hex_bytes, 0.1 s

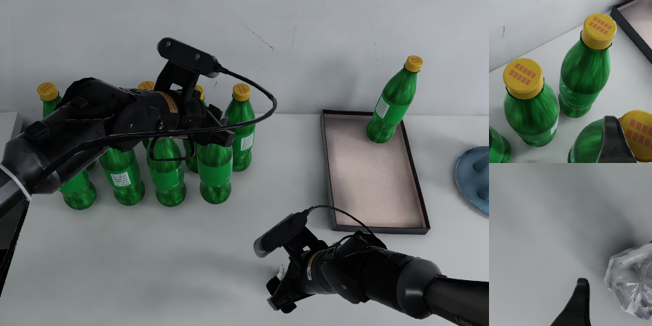R 110 669 227, -20 95 25, 78 0 63, 69. L -26 471 397, 43 70 57, 83 -6 -56, 28. Camera 721, 4 83 56, 100 -5 0

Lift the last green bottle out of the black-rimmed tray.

85F8508017EB85283E52C7C57CA84081F80A7FFFFF
